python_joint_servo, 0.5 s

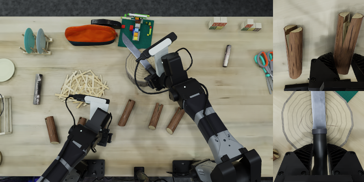R joints 22 97 71 -31 -8 -13, 400 -57 103, 44 34 -83, 60 -80 -1, 29. L joints -29 69 36 -58 -1 -18, 138 172 17, -2 1 -100, -19 -98 -1, 36. Camera 177 10 870, 19 0 -98, 1 -100 0
right.servo_j([0.381, 1.699, 1.246, -0.544, -0.145, -0.220])
right.gripper.move(0.029)
left.servo_j([-0.515, 1.198, 0.625, -1.013, -0.009, -0.312])
left.gripper.move(0.036)

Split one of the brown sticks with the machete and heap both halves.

right.servo_j([0.329, 1.640, 1.261, -0.610, -0.179, -0.276])
right.gripper.move(0.000)
left.servo_j([-0.304, 1.018, 0.857, -1.033, 0.276, -0.082])
left.gripper.move(0.000)
